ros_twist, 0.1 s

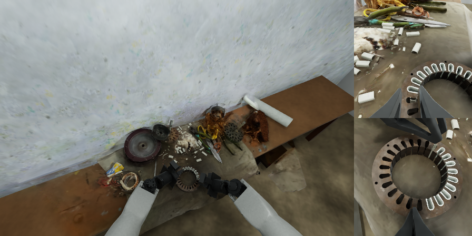R 425 -55 45, 31 66 -69, 94 -32 12, 0. L 494 46 54, 57 -70 -43, -77 -64 1, 21. Base. Camera 160 59 958, 60 1 -80, 0 -100 -1

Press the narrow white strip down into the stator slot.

right_twist: {linear: {x: -0.002, y: -0.005, z: -0.026}, angular: {x: 0.00, y: 0.00, z: 0.00}}
right_gripper: {position: 0.000}
left_twist: {linear: {x: -0.002, y: 0.003, z: -0.033}, angular: {x: 0.00, y: 0.00, z: 0.00}}
left_gripper: {position: 0.021}
cmd_vel: {linear: {x: 0.000, y: 0.000}, angular: {z: 0.00}}
